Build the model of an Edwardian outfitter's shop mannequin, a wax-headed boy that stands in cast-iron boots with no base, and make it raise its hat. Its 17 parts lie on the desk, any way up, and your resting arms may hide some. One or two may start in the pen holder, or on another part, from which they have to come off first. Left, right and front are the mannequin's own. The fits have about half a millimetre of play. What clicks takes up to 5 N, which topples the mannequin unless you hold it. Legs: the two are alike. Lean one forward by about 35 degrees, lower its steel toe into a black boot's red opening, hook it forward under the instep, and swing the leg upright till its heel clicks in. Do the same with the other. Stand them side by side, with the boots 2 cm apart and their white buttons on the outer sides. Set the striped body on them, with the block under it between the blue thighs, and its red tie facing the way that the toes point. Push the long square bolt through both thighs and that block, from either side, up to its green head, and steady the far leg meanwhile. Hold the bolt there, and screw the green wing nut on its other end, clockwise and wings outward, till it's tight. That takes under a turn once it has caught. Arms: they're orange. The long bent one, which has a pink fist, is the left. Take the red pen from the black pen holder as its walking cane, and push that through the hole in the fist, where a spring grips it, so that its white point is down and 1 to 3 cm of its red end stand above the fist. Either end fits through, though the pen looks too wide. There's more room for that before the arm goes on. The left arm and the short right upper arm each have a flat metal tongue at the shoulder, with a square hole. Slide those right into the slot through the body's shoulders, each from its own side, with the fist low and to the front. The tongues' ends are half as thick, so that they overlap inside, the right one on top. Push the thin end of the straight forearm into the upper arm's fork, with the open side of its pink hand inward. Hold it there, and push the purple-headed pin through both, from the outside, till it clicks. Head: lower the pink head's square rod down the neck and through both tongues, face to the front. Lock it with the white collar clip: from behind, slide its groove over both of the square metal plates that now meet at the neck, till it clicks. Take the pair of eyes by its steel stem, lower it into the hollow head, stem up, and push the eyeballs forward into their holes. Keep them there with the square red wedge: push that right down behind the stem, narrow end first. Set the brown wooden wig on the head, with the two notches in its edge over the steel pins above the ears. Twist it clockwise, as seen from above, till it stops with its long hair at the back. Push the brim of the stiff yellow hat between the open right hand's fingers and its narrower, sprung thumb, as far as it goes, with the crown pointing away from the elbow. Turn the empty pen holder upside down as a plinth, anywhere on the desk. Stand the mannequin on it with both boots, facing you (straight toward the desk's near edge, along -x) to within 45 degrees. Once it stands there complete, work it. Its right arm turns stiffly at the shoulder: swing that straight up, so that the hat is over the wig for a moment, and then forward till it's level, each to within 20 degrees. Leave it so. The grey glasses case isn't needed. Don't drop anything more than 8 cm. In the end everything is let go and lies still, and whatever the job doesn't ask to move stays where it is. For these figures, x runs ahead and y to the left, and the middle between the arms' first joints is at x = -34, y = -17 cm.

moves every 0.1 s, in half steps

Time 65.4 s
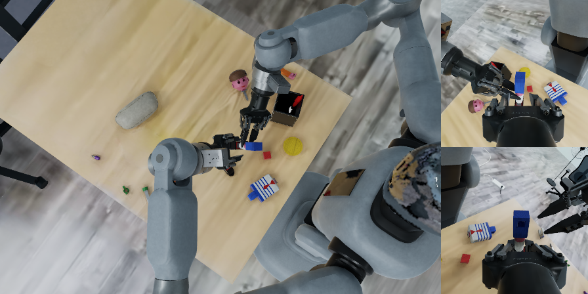C578 R518780311477567430411456487022e619725396 L517767307553579533514530406043e477712194

L498572473495464485500
L503568476498464486500
L501566477498464486500
L503566476498466486500
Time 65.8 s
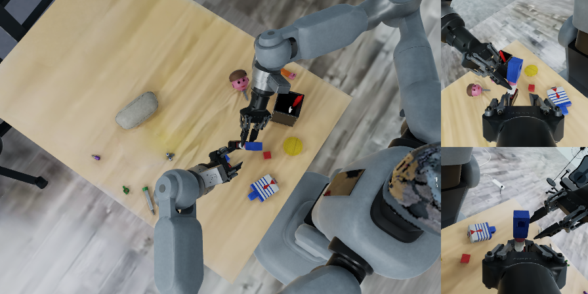C578 R518780311477567430411456487022e620725396 L515779304549573547542528413043e482717180

R497516503493512496490 L503568476498464486500
R495532504487526491490 L503568474500464485500
R500548506485532486490 L505566474499464484500
R503548503483530486490 L503566476497464484500
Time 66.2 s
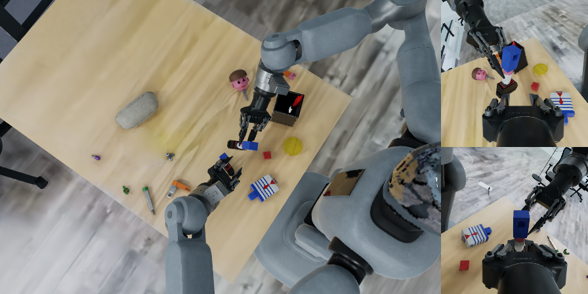C578 R516786312467562429408460507022e625728395 L514791301541567561566524429043e490720168

R501546504484530488490 L505568475497466484500
R501548504483530486490 L505568475497466484500
R502548501483530486490 L505568474498464486500
R502548501483530486490e533530490 L505566475498464486500e530512468
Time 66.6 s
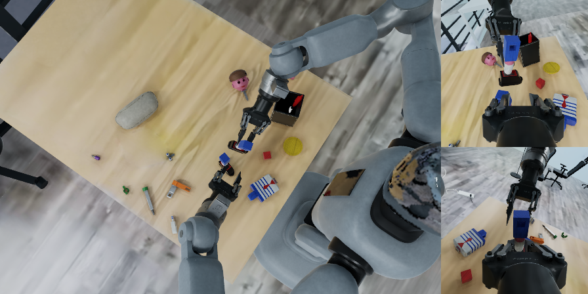C578 R515794314456557431410470533022e631732394 L513802298530563572585517450043e495721160

R504548501483530486490e533532490 L507568475499466484500e525512474
R502544501484530488490 L504564478500464485500
R501542502484530488490 L503566476500464485500
R502544499484528488490 L509566474499466484500
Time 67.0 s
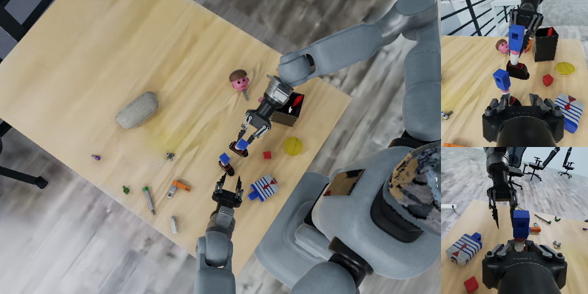C578 R514802316445553436419482555022e637737392 L511814295515559579596509475043e499723157

R504546499484528488490 L507566475497466484500
R505542496486526488490 L506560477498470486500
R507530494491516490490 L511544482499480490500
R506526492489514493490 L511526488498492494500
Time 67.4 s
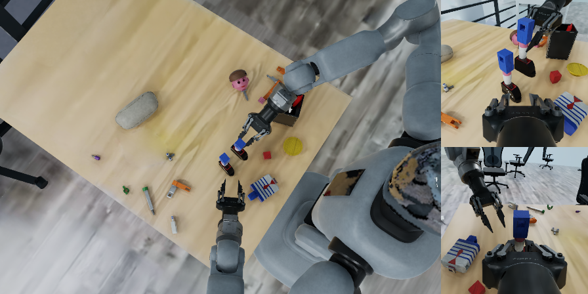C578 R513809317437552442429493570022e640740391 L511822292505558581600502493043e500725157

R503528495489518493490 L508514493
R505530494489516493490 L507508496
R505518490494508495490e510518491 L507508494
R505514490e504516493 L507508494
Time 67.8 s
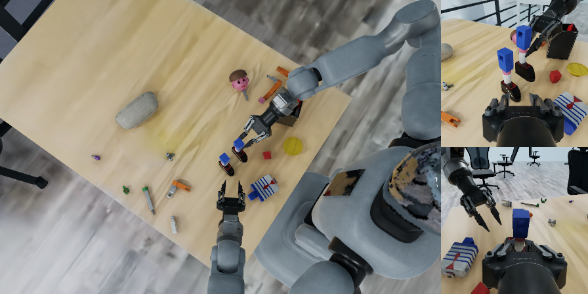C578 R513814317434552446436499577022e641742390 L511823292504558581600501494043e499725157

R501510489498500501490 L507508496
R499510490 L507508496
R499514490 L507508494
R499514490 L507508494
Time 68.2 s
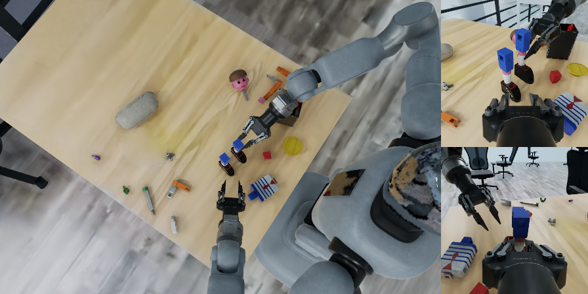C578 R512816317433551446437499577022e641744389 L511823292504558581600501494043e499725157

R501516489498500499490 L507508494
R502510491 L507508496
R503504491 L507508496
R503502491 L505508496
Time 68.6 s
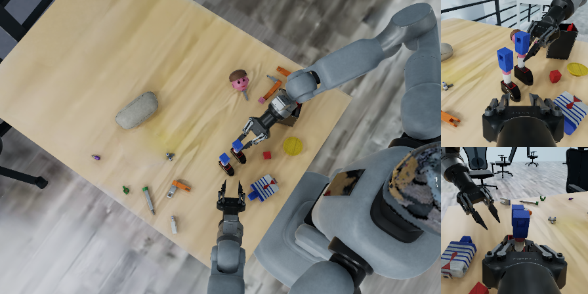C578 R512817317433551446437500578022e640745389 L511823292504558581600501494043e499725157

R503502491 L505508496
R503502489 L505508496
R503500489 L505508494
R503500491 L505506494
R503502491 L503504497
R503502491 L504504499
R503502491 L503504497
R503500491 L503502497
R503500491 L503502497
R504500493 L504502499
R504500493 L501504498
R504500493 L501504498
R504500493 L503502497
R504500493 L503502497
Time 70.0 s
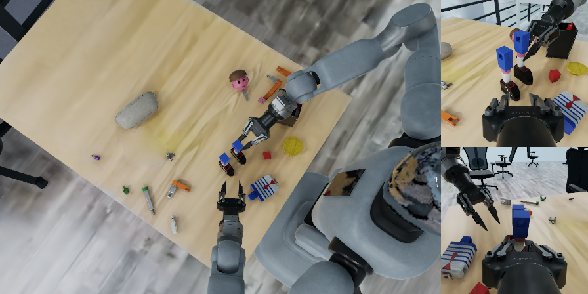C578 R512817317433551446437500578022e640745389 L511823292505559581600501494043e499725157

R502500493 L504502499
R501500496 L501504498
L501504498
L503502497
R498508494502498499490 L503502497
R496514493 L504502499
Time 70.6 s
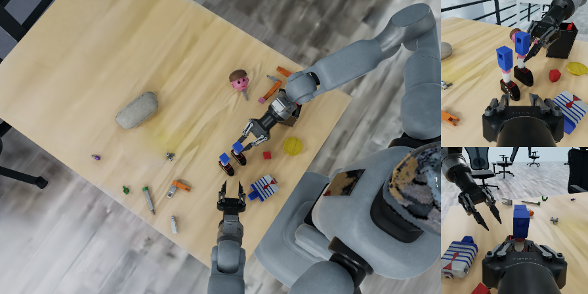C578 R512818315434551445436500577022e640745389 L511823292505559581600501494043e499725157

R497512497 L502504499
R498514501 L501504498
R496514501500498500490 L503502497
R496514499 L503502497
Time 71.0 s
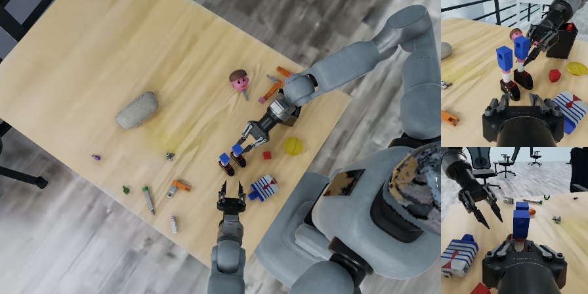C578 R512820314435551444435500576022e638747389 L511823292505559581600501494043e499725157

R494514502 L503502497
R497516503501502498490 L501504498
R497514503 L501504498
R497508503
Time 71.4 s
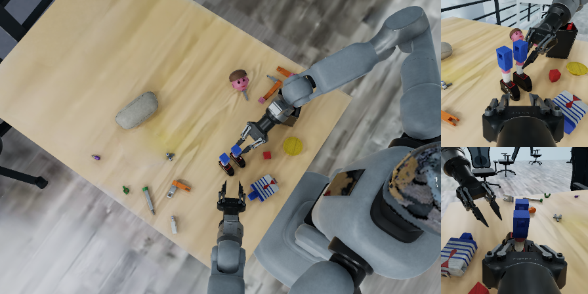C578 R511822314435552444435500576022e637748388 L511823292505559581600501494043e499725157

R499506502
R499506504
R500506506
R500506506
R499506504
R501504504
R502504506
R502506506
R501506504
R501504504
R500504506
R502506506
R502504506
R500500506
R499502504
R499504504
R500504506
R500504506
R500504506
R500504506
R500504506
R499504504
R501504504
R501504504
R501502502
hold
R501504504
R501504504
R501504502
hold
R501502502
R501502504500502500540
R501504504500502500540
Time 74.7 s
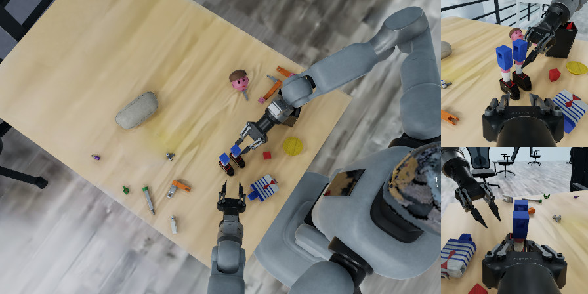C578 R511822314434551445436500577036e637748388 L511824292505559581600501493043e499725157

R501504504500500500540
R502506501500500500540
R503506503499500498540
R503506503501500498531
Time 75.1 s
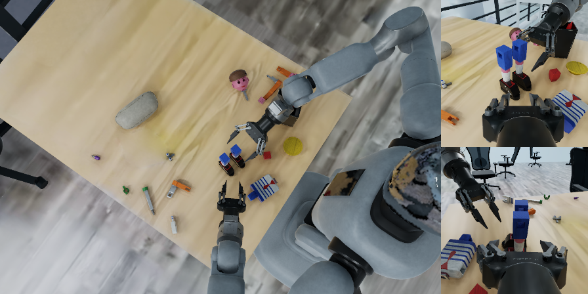C578 R511822314434551444435500576092e637748388 L511824292505559581600501493043e499725157

R503506503502500499515
R501504502
R502506501
R503506503
R502506501
R514498511
